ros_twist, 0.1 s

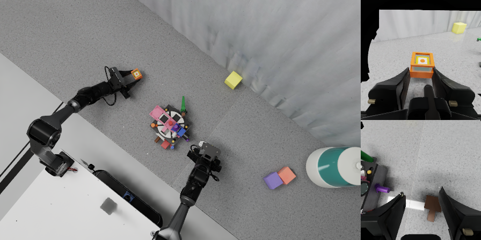R 425 -207 75, 52 11 -85, 18 -98 -2, 64. L 497 249 55, 88 -30 -37, -35 -93 -8, 43. Camera 274 -165 1503, 13 9 -99, 61 -79 1

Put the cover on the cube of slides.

right_twist: {linear: {x: -0.065, y: -0.071, z: -0.052}, angular: {x: 0.01, y: -0.14, z: -0.56}}
right_gripper: {position: 0.064}
left_twist: {linear: {x: -0.222, y: -0.143, z: 0.068}, angular: {x: 0.23, y: -0.39, z: -0.66}}
left_gripper: {position: 0.000}
